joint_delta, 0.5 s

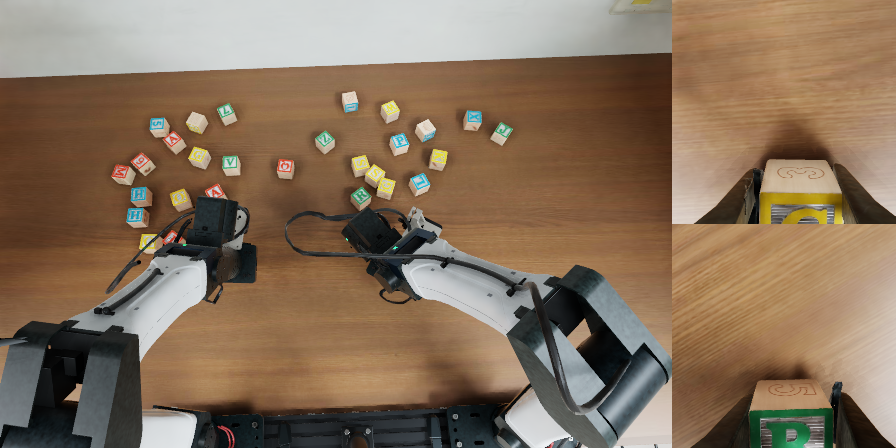R joints 38 102 53 -35 19 69, 272 -107 20, 27 -20 -94, -53 -85 3, 29. L joints -10 93 40 -20 -2 -5, 299 201 16, 30 -2 -95, -7 -100 0, 29. Camera 69 24 793, 36 -1 -93, -4 -100 -1

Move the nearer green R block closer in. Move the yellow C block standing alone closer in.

R501389527435502500488 L497383531420498498489
